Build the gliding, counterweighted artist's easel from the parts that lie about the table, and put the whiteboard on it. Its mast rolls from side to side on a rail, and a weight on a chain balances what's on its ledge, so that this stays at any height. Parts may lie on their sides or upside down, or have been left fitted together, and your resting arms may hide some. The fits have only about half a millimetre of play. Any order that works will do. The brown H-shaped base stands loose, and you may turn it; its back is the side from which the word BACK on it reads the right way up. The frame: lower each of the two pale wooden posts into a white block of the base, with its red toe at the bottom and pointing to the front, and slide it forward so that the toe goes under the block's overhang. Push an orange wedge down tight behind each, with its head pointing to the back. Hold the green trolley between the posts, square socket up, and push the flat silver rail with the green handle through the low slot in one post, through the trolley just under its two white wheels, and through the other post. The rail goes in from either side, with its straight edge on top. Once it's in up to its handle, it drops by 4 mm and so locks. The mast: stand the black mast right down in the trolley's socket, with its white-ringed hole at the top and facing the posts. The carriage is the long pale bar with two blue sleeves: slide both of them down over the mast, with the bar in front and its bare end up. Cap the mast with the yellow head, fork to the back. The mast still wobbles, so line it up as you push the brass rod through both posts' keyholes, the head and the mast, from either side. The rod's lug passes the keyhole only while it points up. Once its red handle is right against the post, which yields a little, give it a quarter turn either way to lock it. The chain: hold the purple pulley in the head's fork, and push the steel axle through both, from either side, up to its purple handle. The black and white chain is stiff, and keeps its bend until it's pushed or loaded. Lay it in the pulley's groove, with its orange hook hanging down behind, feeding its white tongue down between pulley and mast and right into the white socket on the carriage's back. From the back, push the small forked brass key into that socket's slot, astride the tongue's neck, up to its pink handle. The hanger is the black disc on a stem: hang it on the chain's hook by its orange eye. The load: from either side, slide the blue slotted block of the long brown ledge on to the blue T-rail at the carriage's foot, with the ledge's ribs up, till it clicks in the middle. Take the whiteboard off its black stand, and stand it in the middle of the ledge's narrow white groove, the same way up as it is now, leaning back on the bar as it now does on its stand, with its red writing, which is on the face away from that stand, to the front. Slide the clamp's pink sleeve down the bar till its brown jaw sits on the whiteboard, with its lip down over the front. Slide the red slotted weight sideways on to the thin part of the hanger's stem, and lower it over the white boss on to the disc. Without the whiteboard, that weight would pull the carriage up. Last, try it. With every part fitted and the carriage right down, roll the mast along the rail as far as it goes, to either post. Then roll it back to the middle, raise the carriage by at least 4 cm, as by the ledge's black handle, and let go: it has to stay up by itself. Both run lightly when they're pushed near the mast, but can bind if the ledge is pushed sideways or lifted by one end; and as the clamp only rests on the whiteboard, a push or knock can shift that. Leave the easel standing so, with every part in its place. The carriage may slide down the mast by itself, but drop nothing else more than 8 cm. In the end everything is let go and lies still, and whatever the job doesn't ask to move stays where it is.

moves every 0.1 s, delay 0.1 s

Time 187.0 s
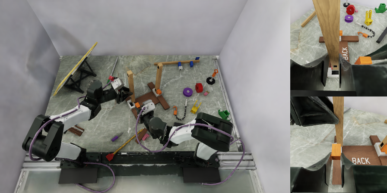C559 R490705361450508586587501550018 L488693377590514541541504409020

L495513498496499501490
L495513498496499501490
L495512498496499501490
L495513498496499501490
L496511499496499501490
L497509499497499501490
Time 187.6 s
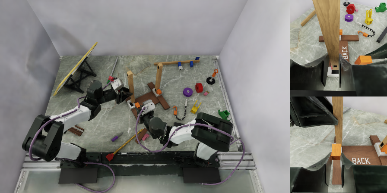C559 R490705361450508586587501550018 L488694377590514541541503409020

L497509499497500500490
L497509499497500500490
L497509499497499500490
L497509499497499501490
L497508499497499501490
